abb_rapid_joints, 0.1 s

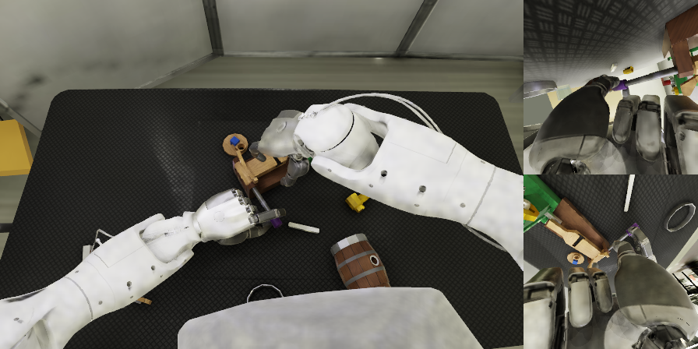R joints 92 -24 -11 80 -107 27 0, 500 25 129, 1 -2 -100, -77 -63 0, 54, tips -47 -65 202, -43 -128 202, -18 -77 99, 1 -78 93, 19 -85 82. L joints 48 -40 8 74 -133 -50 19, 415 30 51, 27 -73 -63, 46 -48 75, 14, tips -42 87 192, -44 111 195, -21 74 101, -1 77 95, 18 83 84. Camera 176 52 786, 42 0 -91, 1 -100 0
T_ROB_R: MoveAbsJ [91.6,-23.7,-10.9,80.2,-106.7,27.0,0.3], vmax, fine, tool0;
T_ROB_R: g_MoveTo 53.8;
T_ROB_R: Set_thumb [-47.0,-65.4,201.8];
T_ROB_R: Set_index [-42.6,-127.5,201.6];
T_ROB_R: Set_middle [-18.5,-76.9,99.2];
T_ROB_R: Set_ring [1.3,-78.3,93.2];
T_ROB_R: Set_little [19.1,-84.8,82.0];
T_ROB_L: MoveAbsJ [48.4,-40.3,7.6,74.1,-132.8,-50.3,18.6], vmax, fine, tool0;
T_ROB_L: g_MoveTo 14.0;
T_ROB_L: Set_thumb [-42.3,87.0,192.4];
T_ROB_L: Set_index [-43.5,111.0,195.4];
T_ROB_L: Set_middle [-21.0,74.2,101.4];
T_ROB_L: Set_ring [-1.0,76.8,94.7];
T_ROB_L: Set_little [17.6,82.9,83.6];

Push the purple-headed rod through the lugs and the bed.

T_ROB_R: g_MoveTo 56.0;
T_ROB_R: Set_thumb [-46.9,-65.7,201.8];
T_ROB_R: Set_index [-42.4,-127.1,201.5];
T_ROB_L: MoveAbsJ [47.6,-40.3,9.5,73.6,-132.6,-49.6,19.5], vmax, fine, tool0;
T_ROB_L: g_MoveTo 0.0;
T_ROB_L: Set_thumb [-42.5,86.6,192.6];
T_ROB_L: Set_index [-43.2,110.2,195.1];
T_ROB_L: Set_little [17.5,83.1,83.5];
